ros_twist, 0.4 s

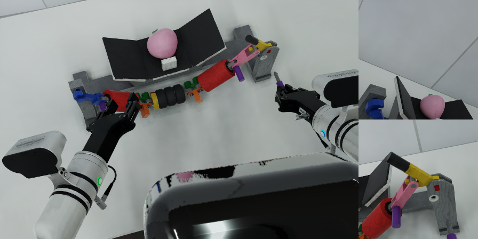R 341 -229 103, 76 16 -63, 3 -98 -20, 11. L 345 92 200, 80 -46 -39, -19 -80 56, 41. Camera 16 71 922, 36 -9 -93, -24 -97 0

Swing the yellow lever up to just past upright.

right_twist: {linear: {x: 0.048, y: 0.029, z: 0.022}, angular: {x: 0.14, y: -0.05, z: 0.05}}
right_gripper: {position: 0.000}
left_twist: {linear: {x: 0.015, y: -0.137, z: 0.007}, angular: {x: 0.15, y: -0.03, z: -0.38}}
left_gripper: {position: 0.042}
